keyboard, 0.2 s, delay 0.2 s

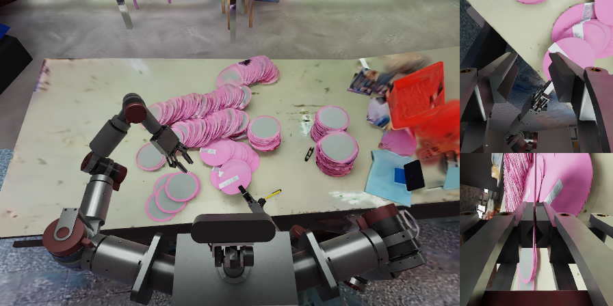R 36 1153 511, -43 33 84, 38 91 -17, 2. L -195 1009 556, 41 89 -21, 46 0 89, 34. Camera 1267, -1 85 52, 100 2 0

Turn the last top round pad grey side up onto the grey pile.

R> a15 r9 s2 i7 q8 l7 x2
